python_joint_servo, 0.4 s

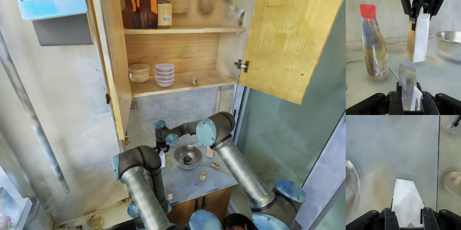R joints 110 -36 70 -130 -93 23, 701 171 136, 10 -1 -100, 5 100 -1, 34. L joints 103 -11 113 -255 -129 -161, 554 302 57, 81 -46 -36, -49 -87 1, 23. Camera -269 436 1055, 82 -31 -49, -35 -94 0
right.servo_j([1.916, -0.628, 1.229, -2.267, -1.623, 0.402])
right.gripper.move(0.034)
left.servo_j([1.790, -0.196, 1.979, -4.448, -2.250, -2.817])
left.gripper.move(0.023)

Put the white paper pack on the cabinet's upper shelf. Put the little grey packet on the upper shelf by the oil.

right.servo_j([1.916, -0.713, 1.204, -2.164, -1.624, 0.401])
right.gripper.move(0.000)
left.servo_j([1.792, -0.359, 2.092, -4.399, -2.251, -2.816])
left.gripper.move(0.000)
